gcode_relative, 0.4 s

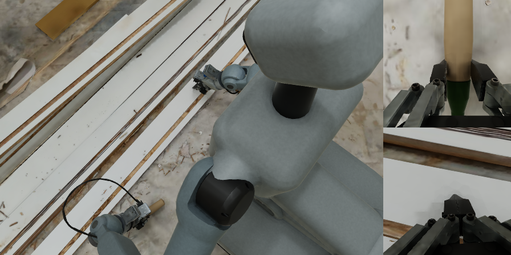R 392 -181 39, 55 16 -82, 29 -96 0, 0. L 167 390 41, -10 -34 -93, -97 24 1, 26. Camera 4 286 1312, 20 -23 -95, -76 -65 0

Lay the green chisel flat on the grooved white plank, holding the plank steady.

T2 G91 G1 X84.4 Y3.9 Z39.3 A0.1 B0.0 C3.5 S0.0
